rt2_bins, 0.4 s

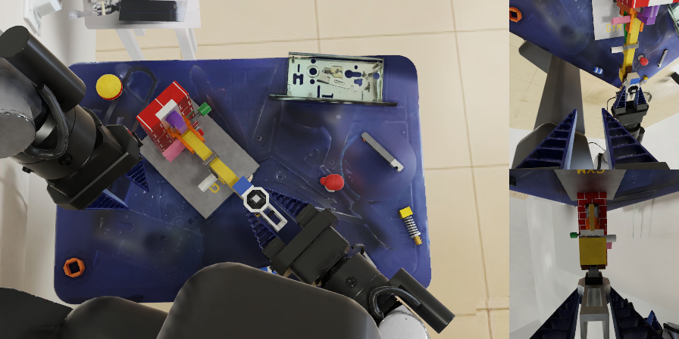R 262 29 214, 46 85 -26, -88 48 0, 38. L 209 187 338, -10 -34 -93, 83 -54 11, 34. Camera 138 -1 1166, 18 5 -98, 28 -96 0

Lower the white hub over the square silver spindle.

0 127 127 120 129 127 130 255 128 128 128 128 128 128 172
